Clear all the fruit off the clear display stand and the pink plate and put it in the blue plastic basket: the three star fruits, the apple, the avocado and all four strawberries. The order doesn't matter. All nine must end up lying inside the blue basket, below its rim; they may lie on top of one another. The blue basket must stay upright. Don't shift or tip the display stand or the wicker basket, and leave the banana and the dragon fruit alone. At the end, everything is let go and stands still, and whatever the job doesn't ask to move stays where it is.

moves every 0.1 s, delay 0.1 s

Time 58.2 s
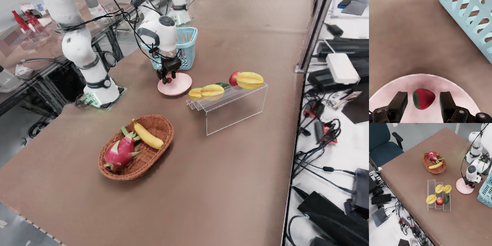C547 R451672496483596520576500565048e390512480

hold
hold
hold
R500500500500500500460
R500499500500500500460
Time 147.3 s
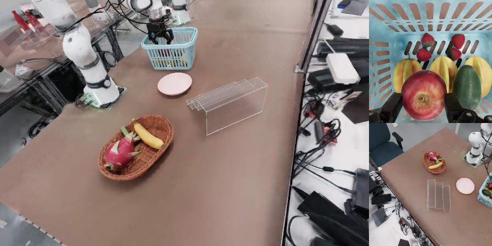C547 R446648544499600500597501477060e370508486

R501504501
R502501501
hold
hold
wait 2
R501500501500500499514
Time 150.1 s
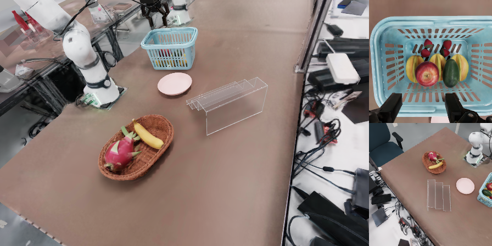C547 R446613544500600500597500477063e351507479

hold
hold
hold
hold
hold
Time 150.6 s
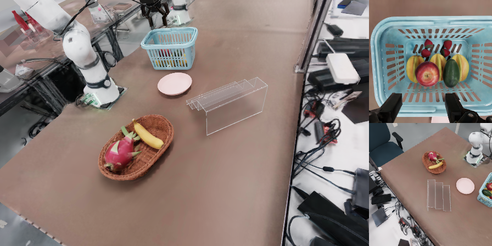C547 R446613544500600500597500477063e351507479

hold
hold
hold
hold
hold
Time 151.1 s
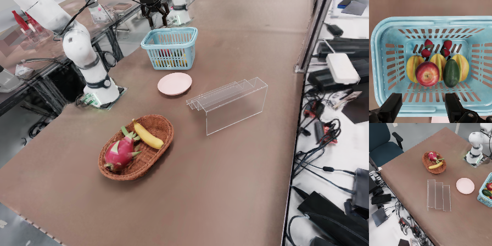C547 R446613544500600500597500477063e351507479

hold
hold
hold
hold
hold
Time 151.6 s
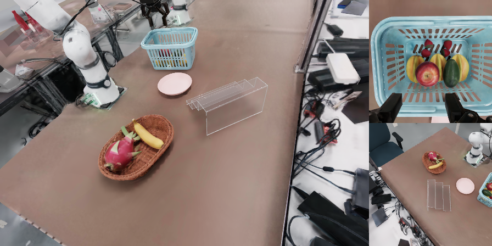C547 R446613544500600500597500477063e351507479

done
